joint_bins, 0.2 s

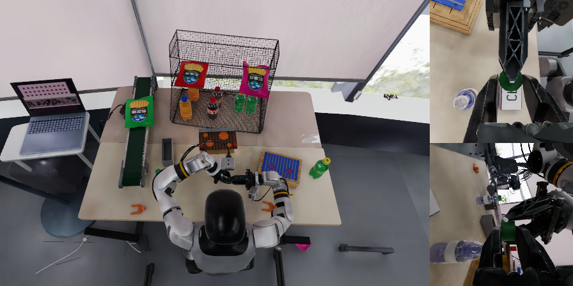R joints -34 -37 13 28 -3 -86 52, 247 -48 157, 3 99 -10, 17 10 98, 15. L joints -83 42 -51 -6 -56 66 -50, 249 -37 160, -16 -65 -75, -98 3 18, 26. Camera -146 44 1126, 51 -2 -86, -1 -100 2

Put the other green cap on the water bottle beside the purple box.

128 127 130 127 129 129 128 86 128 128 128 128 128 128 128 0
